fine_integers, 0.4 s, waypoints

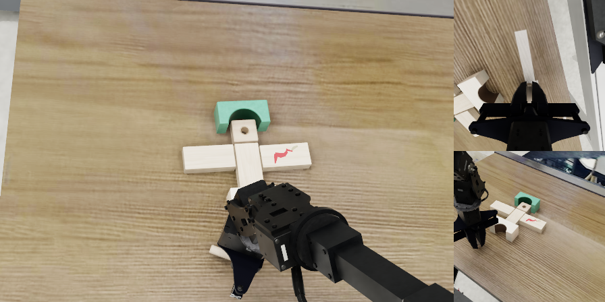R 179 72 26, -1 -1 -100, -93 36 0, 8. Camera -8 212 738, 39 -16 -90, -6 -99 15
17922,7222,2600,17667,-25880,20,770

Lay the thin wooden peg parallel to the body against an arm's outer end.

19304,5752,4846,15169,-27351,-31,0
